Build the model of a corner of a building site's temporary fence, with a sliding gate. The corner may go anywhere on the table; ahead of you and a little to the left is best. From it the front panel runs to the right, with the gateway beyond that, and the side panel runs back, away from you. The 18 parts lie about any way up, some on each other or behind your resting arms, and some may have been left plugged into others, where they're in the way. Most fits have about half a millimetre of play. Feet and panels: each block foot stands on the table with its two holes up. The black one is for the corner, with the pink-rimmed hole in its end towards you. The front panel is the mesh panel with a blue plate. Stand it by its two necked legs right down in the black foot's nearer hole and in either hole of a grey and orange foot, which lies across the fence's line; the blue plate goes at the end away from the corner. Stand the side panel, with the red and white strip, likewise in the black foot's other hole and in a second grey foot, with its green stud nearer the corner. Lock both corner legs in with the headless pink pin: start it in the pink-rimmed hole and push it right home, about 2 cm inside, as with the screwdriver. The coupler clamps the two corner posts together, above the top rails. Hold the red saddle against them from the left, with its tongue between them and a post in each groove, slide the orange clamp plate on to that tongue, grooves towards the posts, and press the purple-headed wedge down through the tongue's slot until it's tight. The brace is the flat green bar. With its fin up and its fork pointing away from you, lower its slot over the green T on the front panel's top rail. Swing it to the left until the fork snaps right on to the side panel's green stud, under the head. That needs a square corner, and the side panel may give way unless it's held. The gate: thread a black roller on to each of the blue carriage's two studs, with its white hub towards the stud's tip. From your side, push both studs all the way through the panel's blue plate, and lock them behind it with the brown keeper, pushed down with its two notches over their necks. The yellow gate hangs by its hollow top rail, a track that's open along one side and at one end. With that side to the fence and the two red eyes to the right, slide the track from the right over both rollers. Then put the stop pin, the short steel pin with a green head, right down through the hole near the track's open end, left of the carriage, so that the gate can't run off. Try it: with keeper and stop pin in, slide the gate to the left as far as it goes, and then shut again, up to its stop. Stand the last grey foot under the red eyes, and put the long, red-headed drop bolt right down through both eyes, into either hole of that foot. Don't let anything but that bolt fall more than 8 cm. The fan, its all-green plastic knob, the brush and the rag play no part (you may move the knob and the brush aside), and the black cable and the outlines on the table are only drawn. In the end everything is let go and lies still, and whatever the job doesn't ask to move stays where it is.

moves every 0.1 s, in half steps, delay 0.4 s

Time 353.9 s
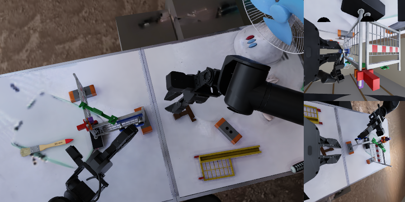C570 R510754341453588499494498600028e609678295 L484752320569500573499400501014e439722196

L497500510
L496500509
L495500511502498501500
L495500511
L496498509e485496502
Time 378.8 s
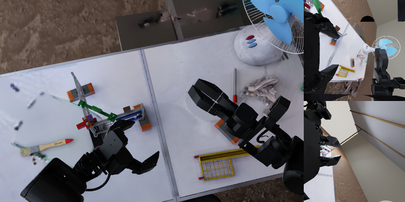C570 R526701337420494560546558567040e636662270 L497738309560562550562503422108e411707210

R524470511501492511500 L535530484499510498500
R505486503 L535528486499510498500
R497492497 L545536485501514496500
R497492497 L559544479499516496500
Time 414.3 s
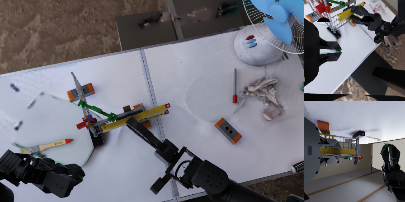C570 R477752325423497563502400497027e594717244 L441759283540591510461527412011e390681202

L514460524511472476490
L513462522509474475490
L514468518508480479490
L507478514506484485490
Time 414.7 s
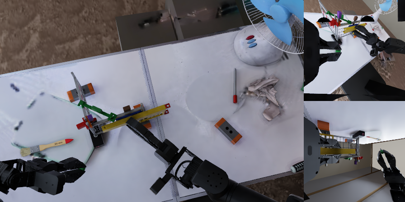C570 R477752325423497563502400497027e594717244 L444751288552581526485539409011e389676196

L507482512506486487490
L509482513506484487490
L509484515506484485490
L510484515504484485490
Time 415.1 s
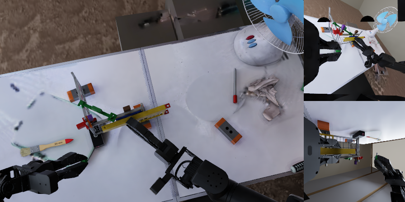C570 R477752325423497563502400497027e594717244 L446744293559570540508545411011e388673191

L509486515505484483490
L509486515507484483490
L510488517507480481490
L511488520507478481490
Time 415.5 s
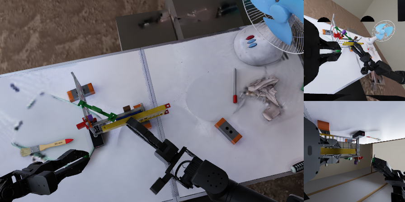C570 R477752325423497563502400497027e594717244 L448741296560562550523547415011e388671189

L516490517508478479490
L516490517508478477490
L518494517509478475490
L516494519509478475490
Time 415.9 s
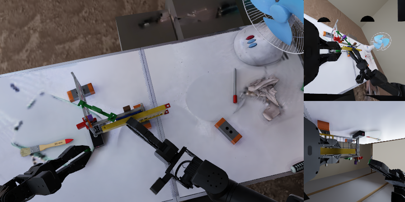C570 R477752325423497563502400497027e594717244 L449738300559552562541547422011e388671188

L513498520507476475490
L513498522509474475490
L515500523509474475490
L515502523509474473490e537564487
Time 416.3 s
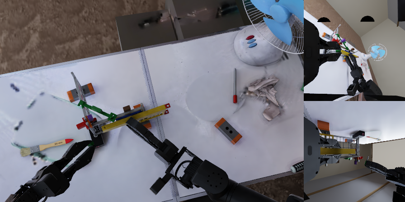C570 R477752325423497563502400497027e594717244 L452737304555538574560544433011e390675186

L514500524509474473490e543568485
L512500526509472473490
L510496525509472473490
L512498524509472473490
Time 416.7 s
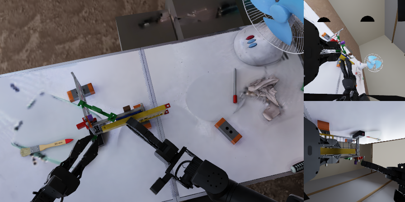C570 R477752325423497563502400497027e594717244 L454736308545524586578535449011e394684185

L509500515506484485490
L507502512506488487490
L502498517506484485490
L508500517507484483490
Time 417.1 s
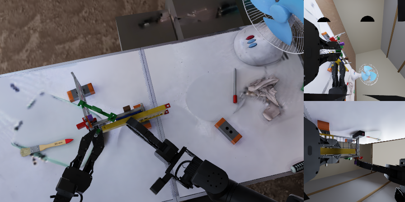C570 R477752325423497563502400497027e594717244 L457736313530511595592522468011e403697183

L504498509504490491490
L502500509502492492490
L501498511503490490490
L505498512505488489490
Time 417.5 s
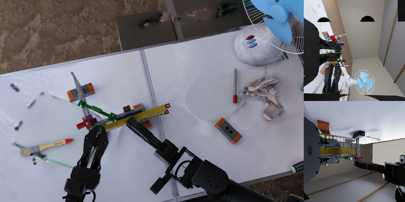C570 R477752325423497563502400497027e594717244 L458736316520504598597513479011e410704183

L505498512505488489490
L503500511505490489490
L502498507503494495490
hold
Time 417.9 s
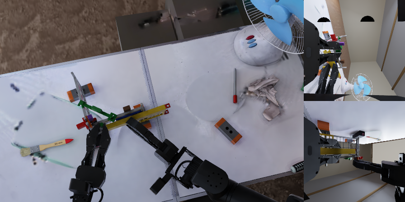C570 R477752325423497563502400497027e594717244 L459736318513501599599507487011e416708184

hold
L499496502
L499496502
hold
